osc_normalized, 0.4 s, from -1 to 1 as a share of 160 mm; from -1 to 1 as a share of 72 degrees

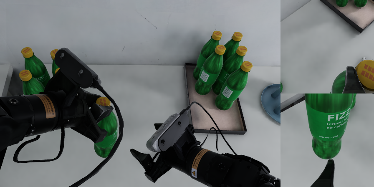R 210 -57 225, 56 61 -56, 73 -68 -1, 76. L 241 40 324, 49 -54 -69, -74 -68 0, 27. Camera 2 -8 721, 56 -6 -83, -4 -100 5

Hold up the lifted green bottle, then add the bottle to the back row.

[0.014, -0.299, -0.495, -0.216, 0.246, -0.139, -0.47, 0.086, 0.158, -0.028, 0.022, 0.020, 0.066, 1.00]
